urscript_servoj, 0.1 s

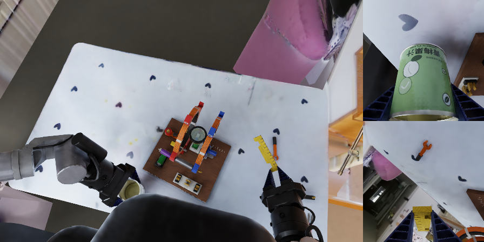R joints 18 -64 31 -134 -148 -42 -51, 334 -277 150, 81 0 -58, -42 69 -59, 25. L joints -24 77 -56 -125 79 48 -29, 171 167 84, -11 -41 -90, 96 -27 0, 73. Camera 140 -12 915, 36 8 -93, 23 -97 0
servoj([0.3104, -1.1107, 0.5329, -2.3377, -2.5804, -0.7351, -0.8987]) # right
rq_move(193) # right
servoj([-0.4128, 1.3423, -0.9794, -2.1814, 1.3725, 0.8396, -0.5088]) # left
rq_move(76) # left

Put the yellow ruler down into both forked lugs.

servoj([0.1931, -1.0823, 0.5779, -2.3123, -2.5631, -0.7622, -0.9671]) # right
rq_move(255) # right
servoj([-0.3864, 1.4026, -0.9641, -2.1453, 1.4603, 0.8055, -0.3975]) # left
rq_move(177) # left
